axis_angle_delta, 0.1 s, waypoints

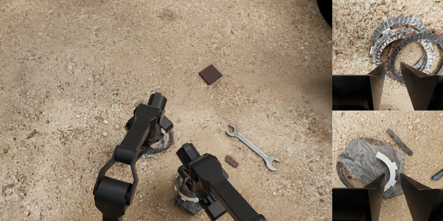R 253 20 48, -10 -9 -99, -67 -73 14, 27. L 384 236 25, -4 7 -100, 87 -50 -7, 27. Camera 96 94 958, 42 11 -90, 26 -97 0

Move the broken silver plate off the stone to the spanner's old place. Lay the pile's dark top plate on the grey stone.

right position: 0.0 -0.1 -0.7; rotation: 0.48 0.83 -0.30 0.4; gripper: 1.7
left position: -0.1 0.0 -0.7; rotation: -0.40 0.67 -0.63 0.1; gripper: 1.6
